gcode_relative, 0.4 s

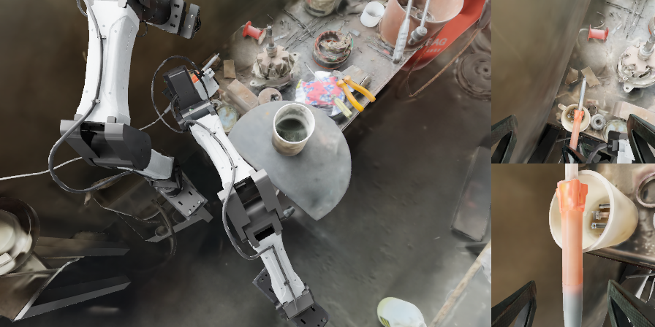R 208 376 109, 25 68 -69, 5 -72 -69, 64. L 291 416 307, 57 19 -80, 33 -94 1, 98. Camera 9 -56 849, 22 20 -96, 67 -74 0

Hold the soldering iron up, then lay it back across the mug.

T1 G91 G1 X1.7 Y8.7 Z-8.6 A0.0 B0.0 C0.0 S62.6
